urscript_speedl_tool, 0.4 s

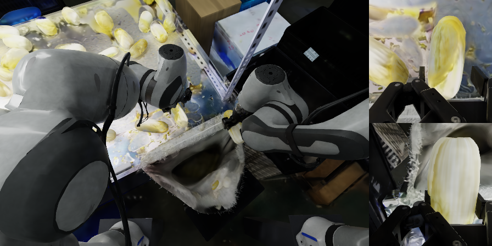R 204 717 288, -1 100 1, -95 -1 -31, 56. L -36 744 379, 0 100 0, 87 0 49, 63. Camera 830, 0 92 38, 100 0 0

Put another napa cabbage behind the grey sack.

speedl(in_tool([-0.074, 0.122, 0.000, 0.01, 0.01, -0.11]), a=5) # right
rq_move(211) # right
speedl(in_tool([-0.002, -0.086, -0.045, 0.00, 0.00, -0.69]), a=5) # left
rq_move(0) # left
